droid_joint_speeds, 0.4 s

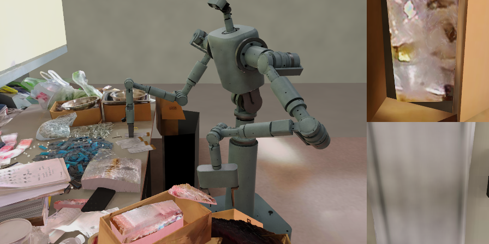R joints 137 -82 -81 -79 2 110 1, 529 -404 15, 1 1 -100, -20 -98 -1, 75. L joints -109 -27 138 -123 -50 77 67, 323 483 16, -18 -5 -98, -87 47 13, 88. Base. Head -6 55. Camera 872 1602 821, -30 -89 -34, -95 32 0

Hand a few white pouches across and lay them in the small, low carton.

[-0.01, 0.00, 0.00, 0.01, 0.00, -0.02, 0.00, 0.15, 0.00, 0.00, 0.00, 0.00, 0.00, 0.00, 0.00, 0.00, 0.000, 0.000, 0.000, 0.00, 0.00]
